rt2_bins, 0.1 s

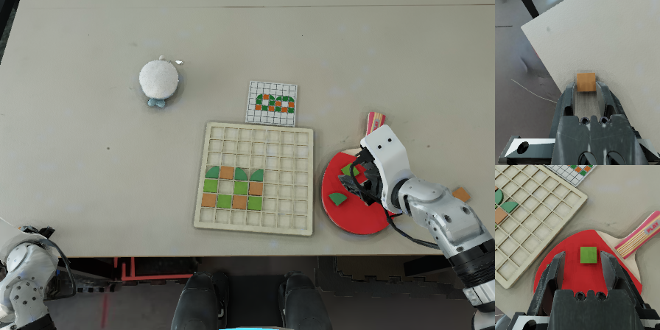R 325 -198 52, 59 39 -70, 54 -84 -1, 47. L 224 416 11, 38 59 -71, 84 -54 0, 28. Camera 89 3 678, 38 -1 -93, -2 -100 0

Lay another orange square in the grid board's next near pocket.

0 128 127 128 128 128 129 113 128 128 128 128 127 128 221
